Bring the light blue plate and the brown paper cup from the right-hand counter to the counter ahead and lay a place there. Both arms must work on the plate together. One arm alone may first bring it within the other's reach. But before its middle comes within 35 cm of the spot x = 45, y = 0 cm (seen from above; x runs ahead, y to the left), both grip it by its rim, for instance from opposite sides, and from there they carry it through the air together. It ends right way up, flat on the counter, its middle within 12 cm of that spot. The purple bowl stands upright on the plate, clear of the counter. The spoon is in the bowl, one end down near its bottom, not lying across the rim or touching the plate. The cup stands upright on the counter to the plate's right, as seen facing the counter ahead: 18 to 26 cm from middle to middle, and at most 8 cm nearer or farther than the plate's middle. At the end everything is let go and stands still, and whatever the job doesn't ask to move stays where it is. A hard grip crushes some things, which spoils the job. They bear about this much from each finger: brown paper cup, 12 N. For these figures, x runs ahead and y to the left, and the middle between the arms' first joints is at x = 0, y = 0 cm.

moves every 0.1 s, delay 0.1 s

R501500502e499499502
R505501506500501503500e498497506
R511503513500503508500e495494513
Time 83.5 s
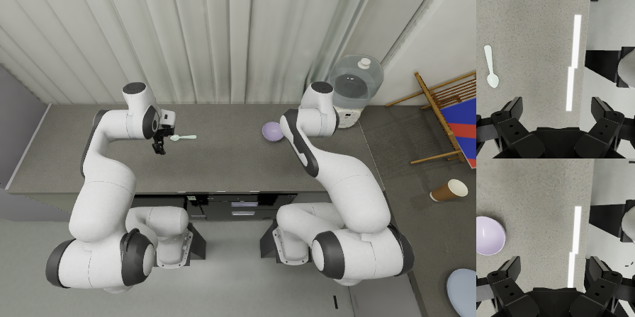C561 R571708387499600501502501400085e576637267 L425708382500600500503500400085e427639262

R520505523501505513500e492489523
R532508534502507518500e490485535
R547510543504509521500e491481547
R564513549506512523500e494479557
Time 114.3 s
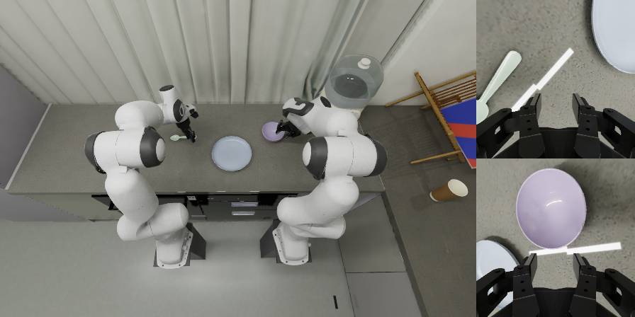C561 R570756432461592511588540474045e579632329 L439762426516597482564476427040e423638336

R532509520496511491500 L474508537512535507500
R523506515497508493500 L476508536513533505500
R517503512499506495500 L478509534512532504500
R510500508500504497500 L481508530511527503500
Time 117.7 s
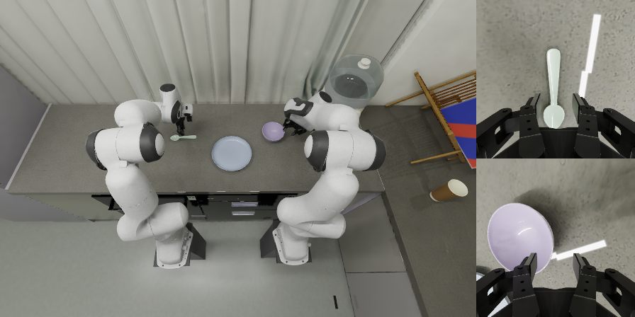C561 R580760439473596511588529461045e581635336 L426764442500600500509500400040e421641341

R487538515
R489534514
R491528514
R493522514
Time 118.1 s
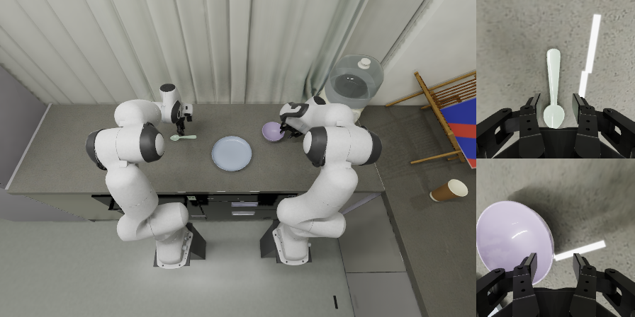C561 R577769439474596510588528462045e582637341 L426764442500600500509500400040e421641341

R493517515
R494512515
R495508514
R495506514
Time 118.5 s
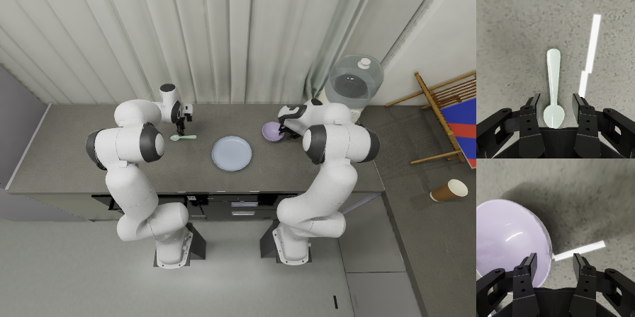C561 R577772439474596510588528462045e582639343 L426764442500600500509500400040e421641341

R496505514
R496505514
R495505513
R496505512501501501460
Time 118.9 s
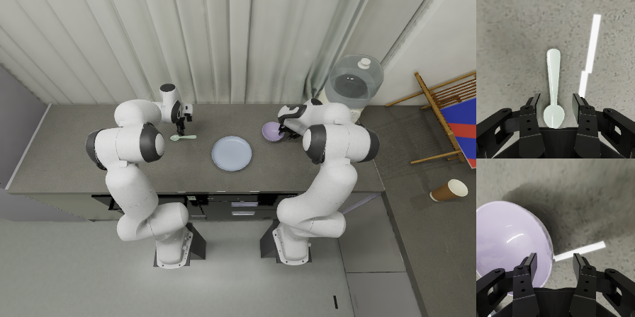C561 R576772441474596511588528462045e583639344 L426764442500600500509500400040e421641341

R497505508501501501460
R498503505501501501460
R500501502500501501468
R500499500500500501478
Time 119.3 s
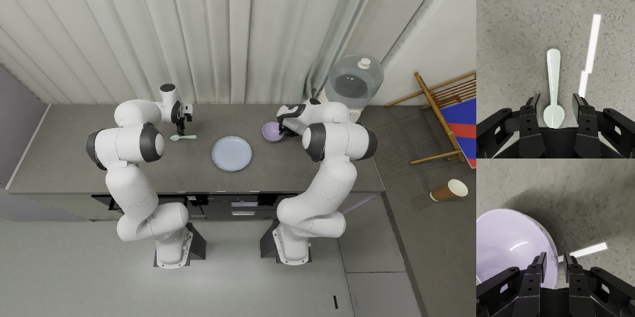C561 R575774443474596511588529461013e583641346 L426764442500600500509500400040e421641341

R501498499500500500487
R501500496500500500489
R501500495499500500489
R501500495499500500489
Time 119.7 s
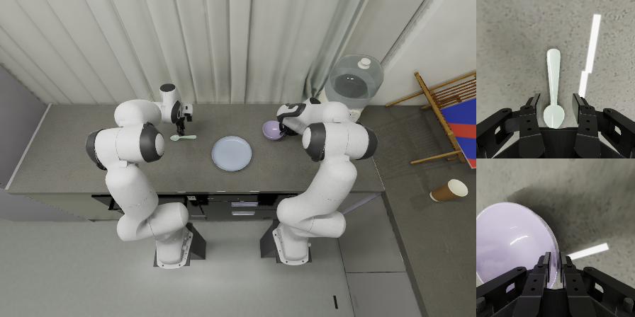C561 R576773444473596512587529461011e583641346 L426764442500600500509500400040e421641341

R501500495
R501500495
R501500495
R500500495
R500496495
R500492495
R500484495
R500476496
R500466498
R500458499
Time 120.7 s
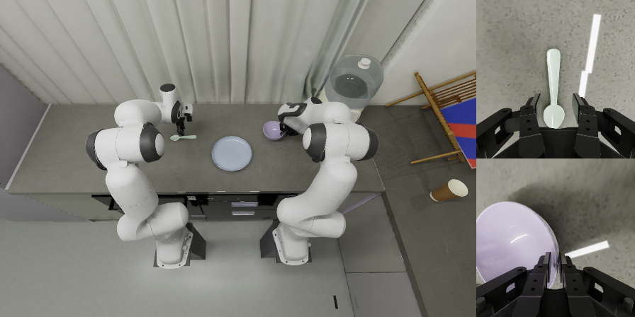C561 R575771443472595511587530461011e583639344 L426764442500600500509500400040e421641341

R500460500
R501466500
R502477500
R503486499
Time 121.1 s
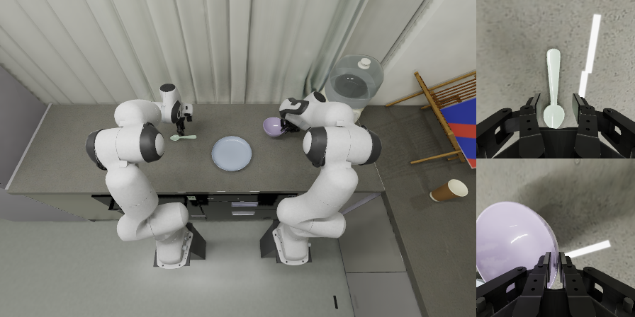C561 R575762443471595511587531461010e582637340 L426764442500600500509500400040e421641341

R504492499
R504494499
R504494500
R503493500
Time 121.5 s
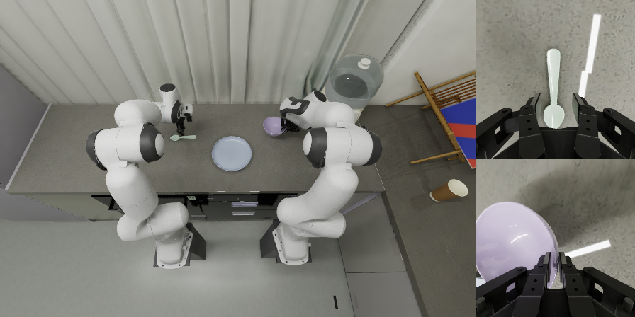C561 R575762443471595511587531461010e581636339 L426764442500600500509500400040e421641341

R502493500
R501494501
R499496501
R499498500
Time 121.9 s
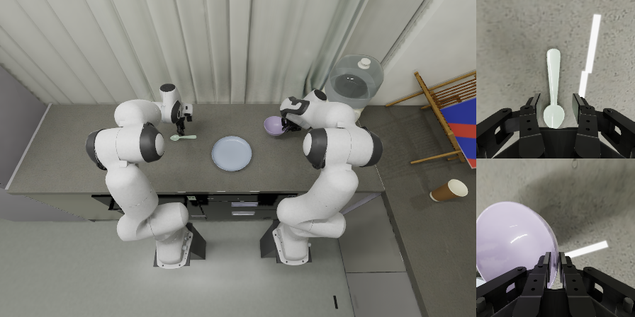C561 R576760443473596511587529461010e581636338 L426764442500600500509500400040e421641341

hold
hold
hold
hold
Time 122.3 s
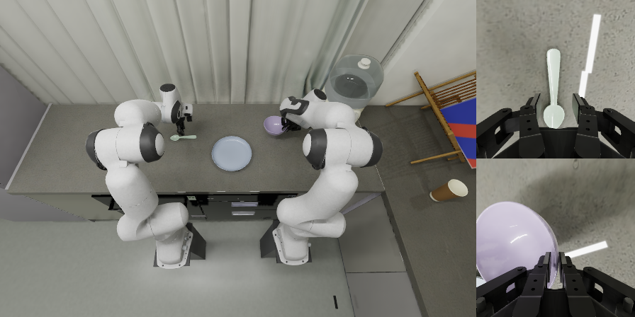C561 R576760443473596511587529461010e581636337 L426764442500600500509500400040e421641341

hold
R497501499
R493501497
R484500492501500500490
R477499488
R465498481503500500490
R455496477504501501490
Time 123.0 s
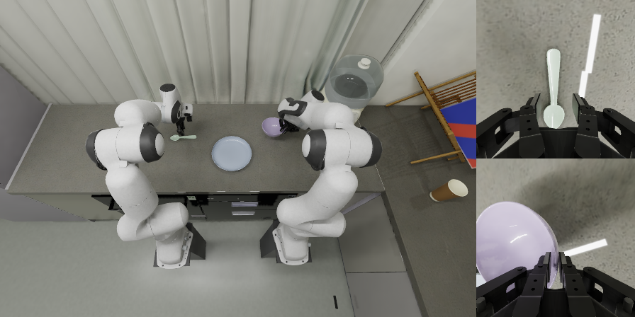C561 R571760440474596510588528462010e579635335 L426764442500600500509500400040e421641341

R443495470505501501490
R435494465505502501490
R430494461505502501490
R429494459505503501490
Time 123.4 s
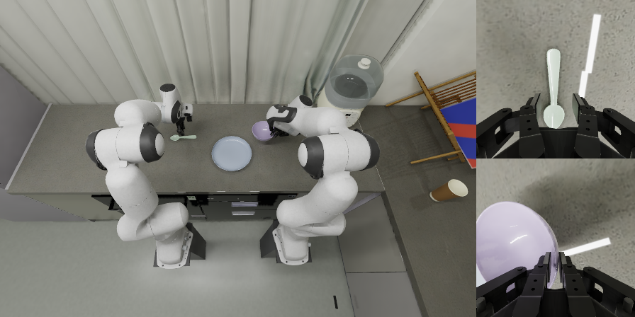C561 R555760432473596511588529463010e575633330 L426764442500600500509500400040e421641341

R430494458505503501490
R431494458506503501490
R433494459506503501490
R434494460505503501490
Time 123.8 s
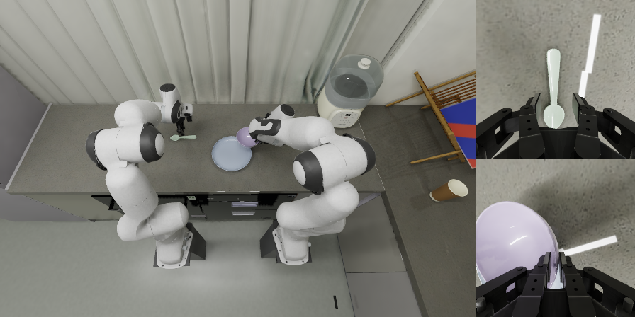C561 R530759418472595514588531463010e569630320 L426764442500600500509500400040e421641341

R442501465505503501490
R449507470505503501490
R467519481504503501490
R482528490503503501490
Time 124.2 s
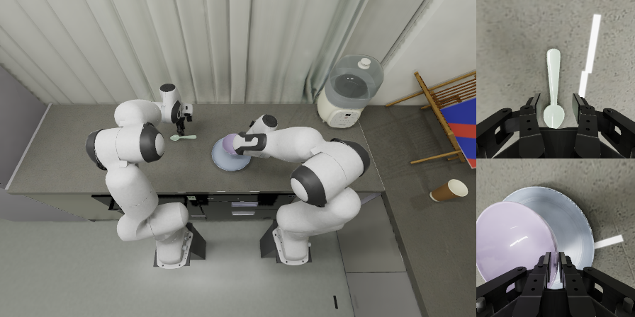C561 R514759408472595516588532464010e565630316 L426764442500600500509500400040e421641341

R493531499502503501490
R497532504501502502490
R497528506
R496524506
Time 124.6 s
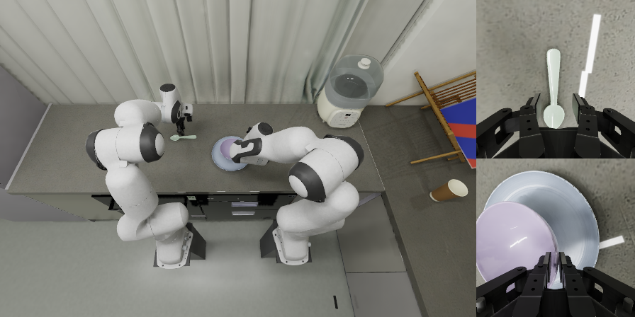C561 R512766405473595517587532463010e564631320 L426764442500600500509500400040e421641341

R495519507
R494515507
R493511508
R493507508
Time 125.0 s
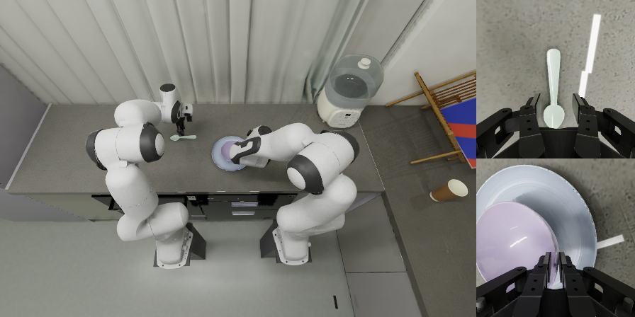C561 R513772404473595517587531462010e564632326 L426764442500600500509500400040e421641341

R493504509
R493502509
R493502509
R493502509
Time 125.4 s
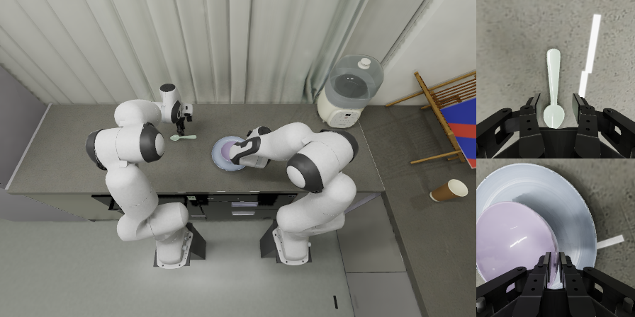C561 R512772405473595518587532462010e563633327 L426764442500600500509500400040e421641341

R494503508
R496503506
R499502504
R500501502
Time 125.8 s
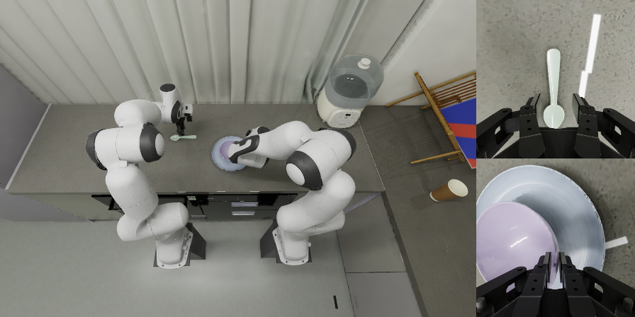C561 R511773407471594519587534463010e563633329 L426764442500600500509500400040e421641341

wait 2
R501500498
R501500498
R501500498
R501500498
R501500498
R501500498
R501500498
R501500498500500499530
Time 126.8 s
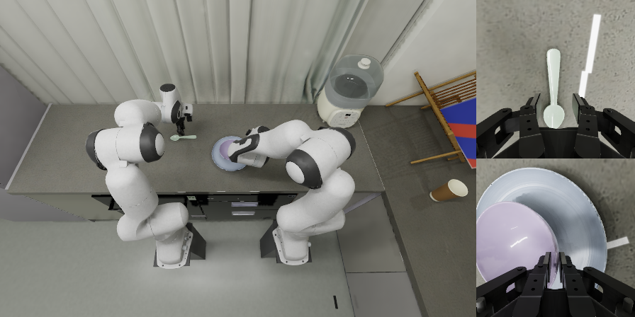C561 R511773407471594519587534463010e563634330 L426764442500600500509500400040e421641341

R501500498500500499530
R501500498500500499528
R501500498500500499519
R501499498500500499510
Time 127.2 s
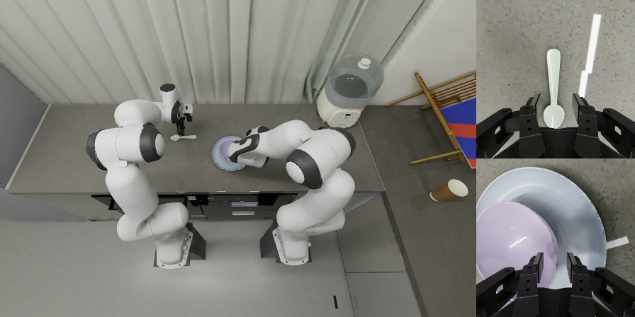C561 R511773407471594519587534463039e563634330 L426764442500600500509500400040e421641340

hold
hold
R501498501
R502498501
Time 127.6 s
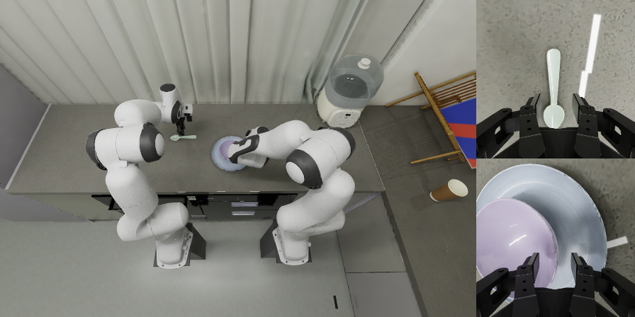C561 R510773406472594518587533463040e563634330 L426764442500600500509500400040e421641340

R502498501
R502498500
hold
hold
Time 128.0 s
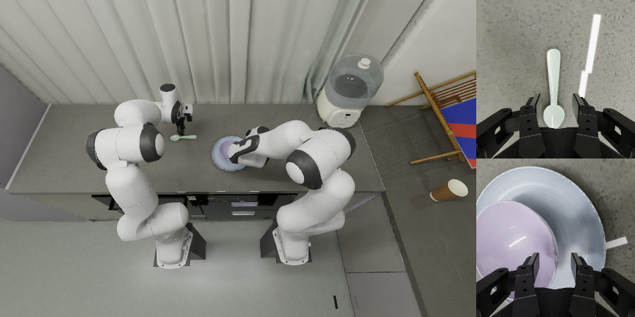C561 R511773407472594519587533463040e563633329 L426764442500600500509500400040e421641340

hold
R501496499
R502492498
R505482496
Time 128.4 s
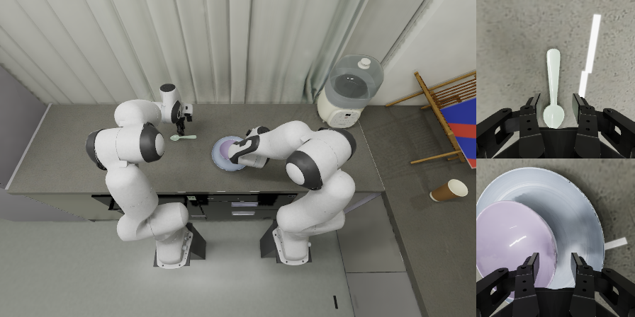C561 R511772407472594519587533463040e563633327 L426764442500600500509500400040e421641340

R508472493
R516459490498501501500
R523449487498503501500
R545453486496509502540
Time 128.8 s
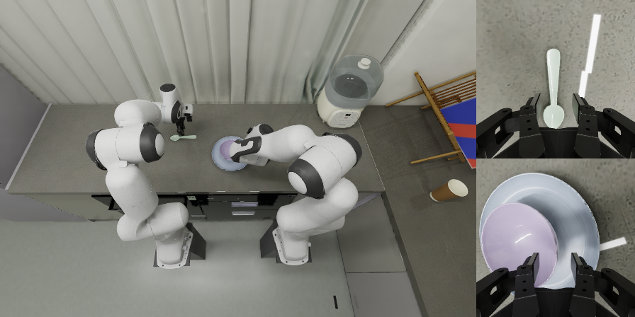C561 R514764405472594518587533463040e564631317 L426764442500600500509500400040e421641340

R563461484494516502540
R580476484492521503540
R587487484490524504532
R588494484489526506523
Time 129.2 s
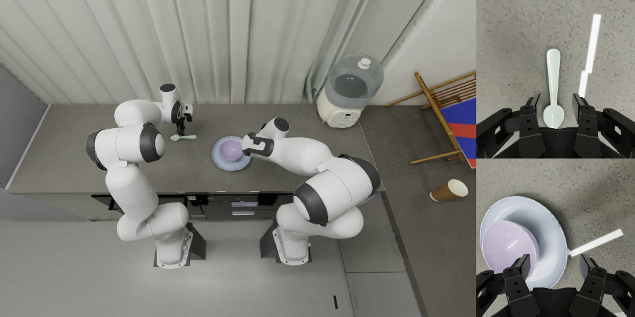C561 R531755403474595518580531449066e566629301 L426764442500600500509500400040e421641340

R586497484489527507514
R583498485490527508500
R582498485491526508500
R582497485491526509500
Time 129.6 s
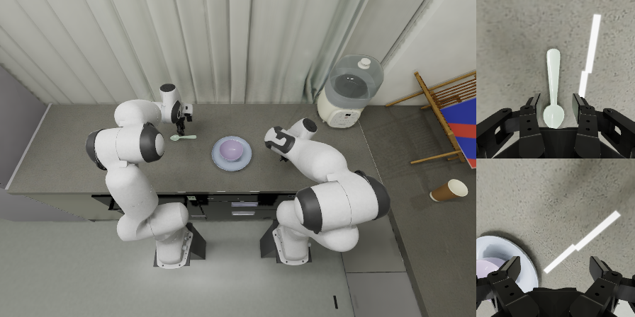C561 R558754399473595515560529426085e567629294 L426764442500600500509500400040e421641340

R583497485491526509500
R583497485492527510500
R583497485492527510500
R583497486493527511500
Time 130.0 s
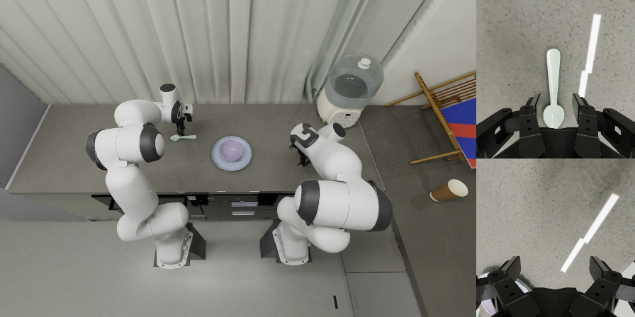C561 R587754393469594516531526408085e568629293 L426764442500600500509500400040e421641340

R583496488493527512500
R584497490494527514500
R586499490495527514500
R588501490496527515500
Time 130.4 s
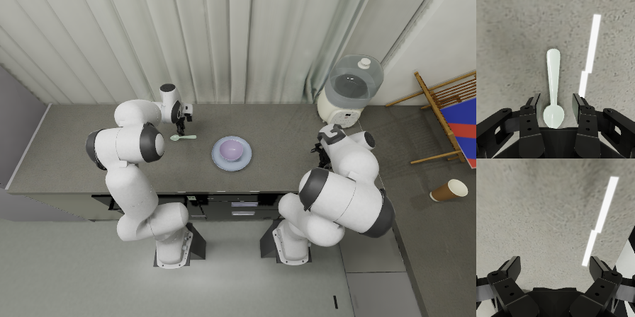C561 R612752387465591523499524403085e572629297 L426764442500600500509500400040e421641340

R589502488496527515500
R590503487498528516500
R590503487499528516500
R590503487501529516500
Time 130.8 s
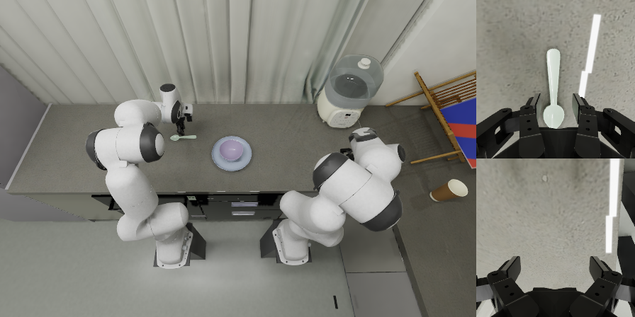C561 R637752380462587532468520407085e581629304 L426764442500600500509500400040e421641340

R590503488503529516500
R591503487505530516500
R592503486506530516500
R593503484508530515500
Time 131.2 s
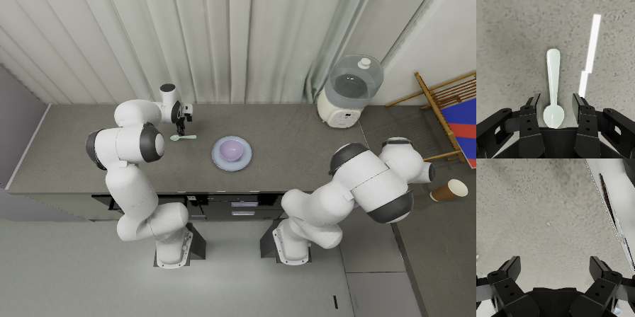C561 R661752372463581546438515423085e593631310 L426764442500600500509500400040e421641340

R594503482509530514500
R594503480511531513500
R594504478512531512500
R594504476513531511500
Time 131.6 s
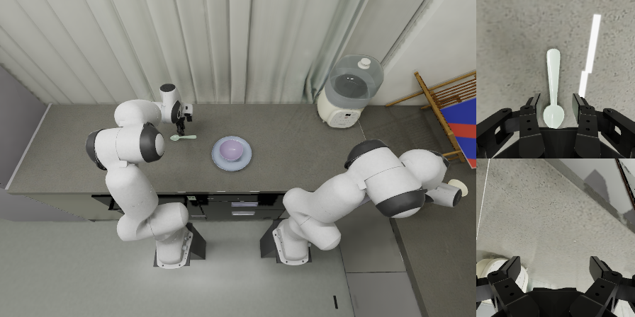C561 R682751365470574561417512445085e604634313 L426764442500600500509500400040e421641340

R594504473514531510500
R594504471515531508500
R594503469516532507500
R593503466517532505500
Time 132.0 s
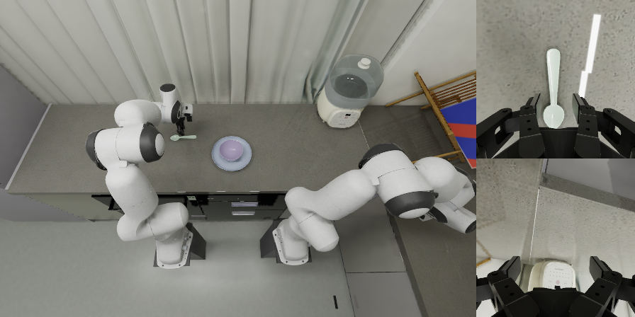C561 R709751353491562578402507482085e618641314 L426764442500600500509500400040e421641340

R592503464517532504500
R591503461517532502500
R591503458517532500500
R590503455518533498500
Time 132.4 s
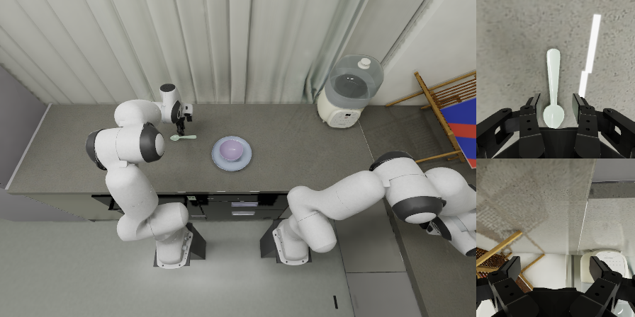C561 R732750340517550585402503518085e628648311 L426764442500600500509500400040e421641340

R589503453517533497500
R587512461515531495500
R585520472513528495500
R572529494509520495500
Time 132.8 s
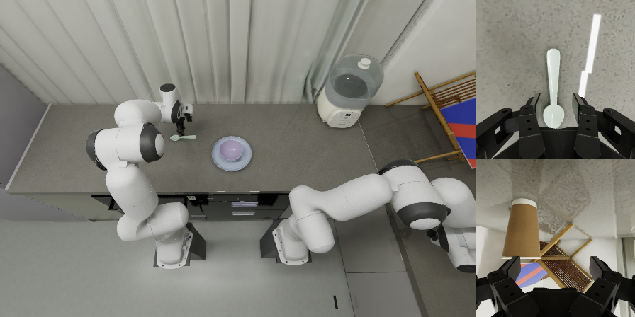C561 R753750327546537581413500549085e635655309 L426764442500600500509500400040e421641340

R559535510506512497500
R544531516503506497500
R535524514502503497500
R528515506502503497500
